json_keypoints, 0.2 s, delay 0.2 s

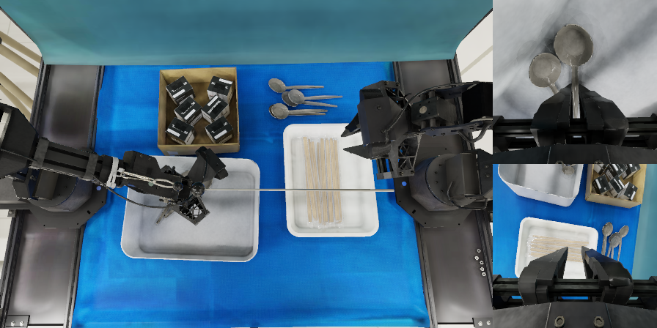R 33 -176 290, 9 51 -86, 98 12 17, 20. L -25 167 17, 6 2 -100, -74 -67 -6, 8. Camera -157 6 832, 26 1 -96, 0 -100 -1
{"right": {"points": [21.8, -237.2, 392.4, 13.2, -178.5, 286.2, 52.0, -173.8, 293.0]}, "left": {"points": [-33.1, 164.2, 137.2, -35.8, 157.7, 16.6, -15.1, 176.4, 18.4]}}

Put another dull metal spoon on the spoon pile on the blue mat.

{"right": {"points": [-56.6, -260.2, 436.7, -94.8, -187.7, 346.8, -56.7, -175.9, 349.0]}, "left": {"points": [-31.8, 163.3, 168.3, -31.5, 162.0, 47.9, -16.8, 175.5, 49.4]}}
